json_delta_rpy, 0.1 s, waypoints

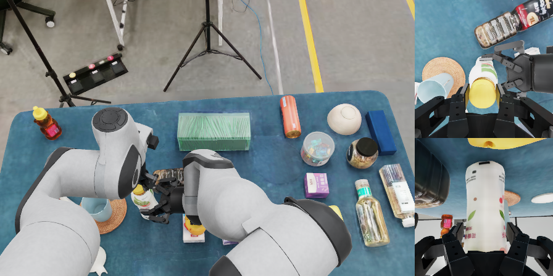R 446 152 102, 19 86 -48, -98 22 0, 61. L 451 160 224, 0 2 -100, -36 -93 -1, 38. Camera 54 -42 1178, 49 1 -87, -2 -100 -2

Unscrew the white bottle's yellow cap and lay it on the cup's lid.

{"right": {"position": {"x": 0.5, "y": 1.4, "z": 0.8}, "rotation": {"roll": -0.4, "pitch": -0.3, "yaw": 0.0}, "grip": 0.26}, "left": {"position": {"x": -6.2, "y": 0.4, "z": 0.3}, "rotation": {"roll": -1.2, "pitch": -0.3, "yaw": 48.9}, "grip": 0.00}}
